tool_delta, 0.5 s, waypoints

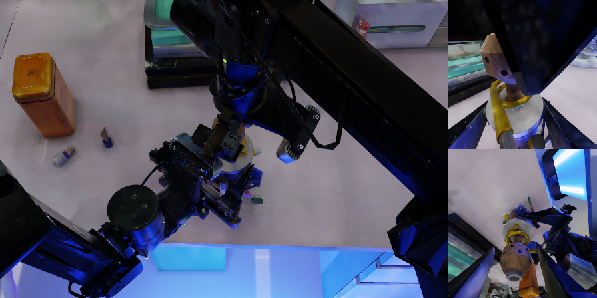R 9 517 310, -5 100 5, -46 2 -89, 70. L 1 588 310, 65 8 75, 76 0 -66, 73. Camera 682, -1 88 48, 100 1 0

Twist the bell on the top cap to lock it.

R500501501500500500499 L500504500498500500459
